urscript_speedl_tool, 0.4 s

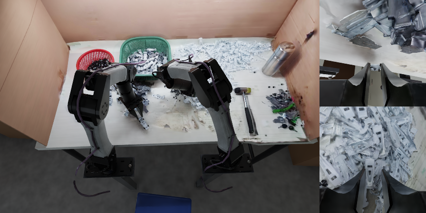R 169 824 514, 77 57 28, 59 -48 -65, 27. L -116 823 393, 16 96 -24, 81 1 58, 18. Camera 858, -2 88 47, 100 2 0

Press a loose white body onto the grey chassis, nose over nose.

speedl(in_tool([-0.011, 0.000, 0.014, 0.00, 0.01, 0.00]), a=5) # right
rq_move(177) # right
speedl(in_tool([0.000, 0.000, 0.000, 0.00, 0.00, 0.00]), a=5) # left
rq_move(245) # left
